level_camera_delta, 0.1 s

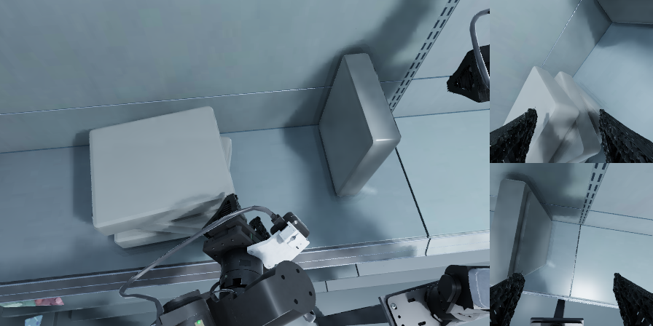R 349 364 330, -12 88 47, 97 1 25, 94. L -3 501 171, 1 39 92, 58 75 -32, 66. Camera 677, 0 89 46, 100 0 0

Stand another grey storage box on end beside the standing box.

R500500500 L455497488497501520499
